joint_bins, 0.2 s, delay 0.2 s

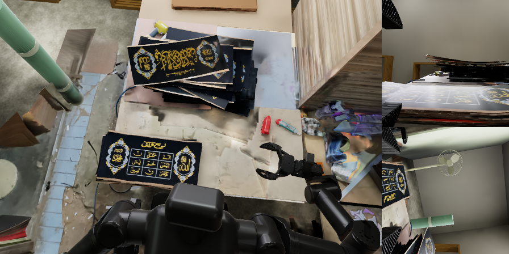R joints 48 -81 -11 -103 -75 -33 68, 308 -254 337, 17 98 0, 98 -17 -14, 105. L joints 56 41 -36 -104 -50 36 74, 102 271 119, 100 -1 0, 0 0 -100, 105. Camera 62 21 1384, 32 2 -95, 10 -100 2

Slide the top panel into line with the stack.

done
